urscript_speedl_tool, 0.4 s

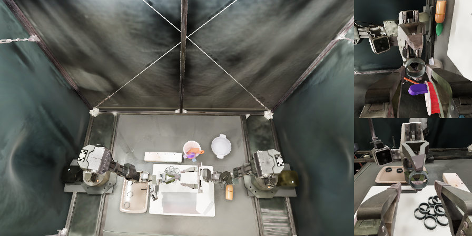R 31 1096 196, -100 1 0, 0 0 100, 52. L 9 1091 197, 100 2 -2, -2 100 1, 31. Camera 1234, 0 89 45, 100 0 0

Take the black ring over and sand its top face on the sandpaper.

speedl(in_tool([0.000, 0.001, 0.000, 0.00, 0.00, 0.00]), a=5) # right
rq_move(51) # right
speedl(in_tool([0.000, 0.000, 0.000, 0.00, 0.00, 0.00]), a=5) # left
rq_move(161) # left
